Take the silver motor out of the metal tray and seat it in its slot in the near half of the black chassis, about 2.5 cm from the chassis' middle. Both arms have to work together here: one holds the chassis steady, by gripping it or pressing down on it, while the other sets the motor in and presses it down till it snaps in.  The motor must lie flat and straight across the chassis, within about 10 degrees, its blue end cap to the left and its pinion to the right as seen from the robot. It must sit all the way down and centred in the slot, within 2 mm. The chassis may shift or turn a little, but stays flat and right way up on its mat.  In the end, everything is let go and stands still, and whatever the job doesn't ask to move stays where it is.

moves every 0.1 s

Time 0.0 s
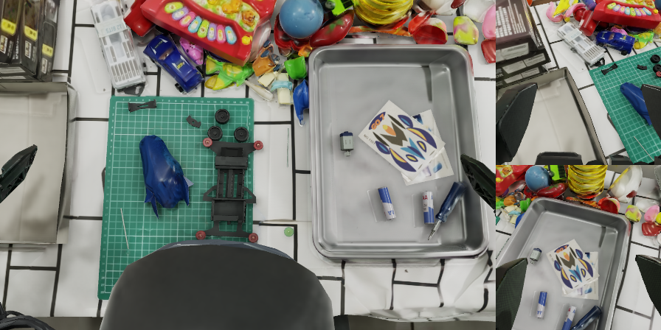C580 R571634279469558575594507534082e573630215 L435636283534558574591499459082e428635223

R491512502496503498460 L511507500499506500460
R481523504493505497460 L522514500498511499460
R476527505492506496463 L528516500497514500460
R478531505493505495482 L530516500497515500460
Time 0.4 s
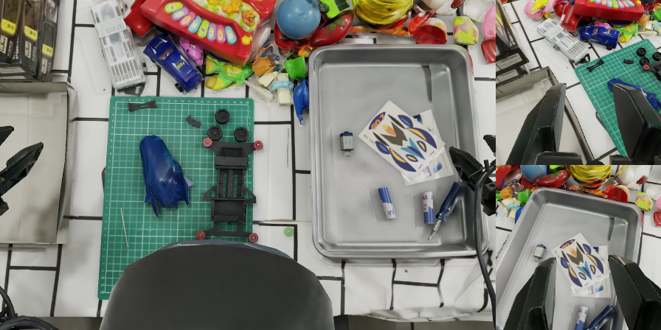C580 R565641281473564572595508529036e572632218 L441640282543560568586495449027e430637222

R485519503493504496493 L520510500498510501465
R482519504492505495500e513484500 L521512500499511500483e499499494
R476520503491505497500e514483505 L523513500499512500500e498497494
R466526502489506500500 L530515500498515499500
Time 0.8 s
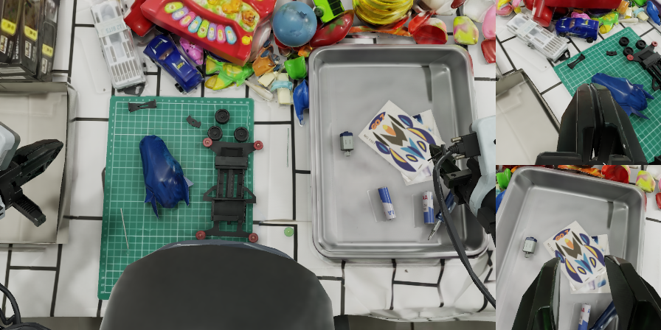C580 R561650283484571568598502520032e572631219 L449645282552562559579494438000e430637221

R462529502489505500500 L532516502498516499500
R466529502489504499500 L530516501497515499500
R471531500489504497500 L531517501497515499500
R471531503489504497500e496501515 L532518500497515500500
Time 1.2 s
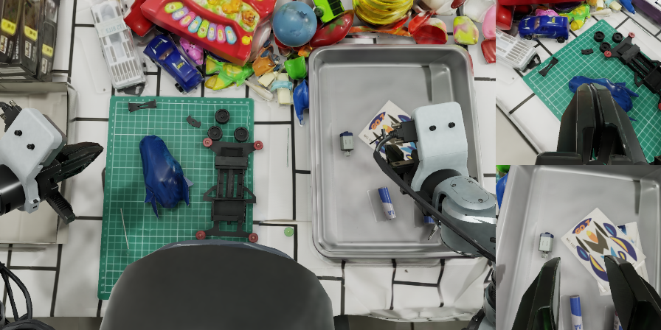C580 R551660285490580560599502513032e569634226 L459651281562563547566490426000e431638222

R472529504490504498500e497499515 L530517500498515500500
R473530504490505498500 L530518500497515500500
R470531504490506498500 L531518501497515500500
R472529504490505498500 L530518501497515501500
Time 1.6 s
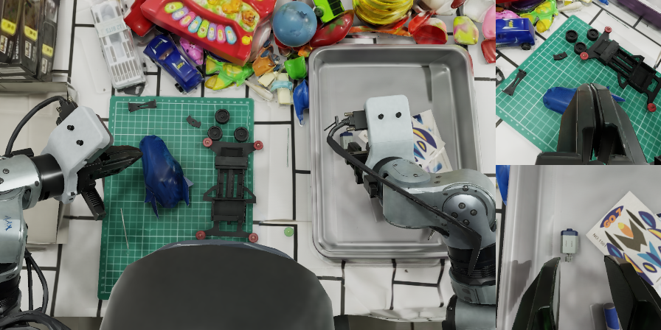C580 R541671287496587550600501506032e566636232 L470658281569565532552486416000e432639226

R484518503493503498500 L531519500497516501500
R495507502497501498500 L533521500497517501500
R500500502 L528518500498514501500
R498497503 L530519500497514501500
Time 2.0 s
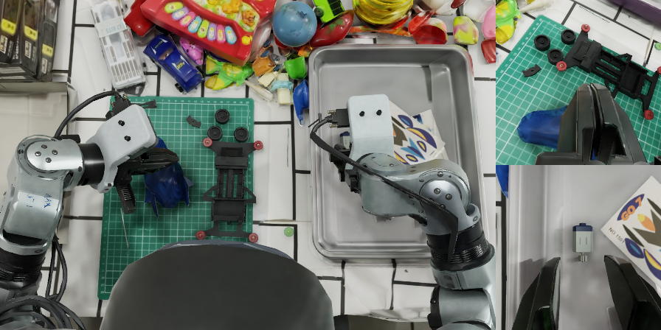C580 R539675287498589545600500504032e563637234 L480664280573566516536482408000e434640232

R497497503 L529518500498514501500
R497497503 L528517501498514501500
R498497503 L517511499499509501500
R499498502 L515508500499508501500
